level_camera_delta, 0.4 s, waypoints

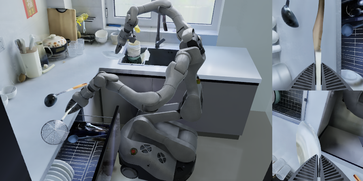R -161 916 1891, -39 88 26, 11 33 -94, 3. L -432 1027 1265, -68 73 0, 72 67 -17, 13. Base. Camera 1109, 0 56 83, 100 0 0

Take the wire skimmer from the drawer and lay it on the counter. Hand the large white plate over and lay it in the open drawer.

R493520399519468500497 L450502470490511499487 B500500500
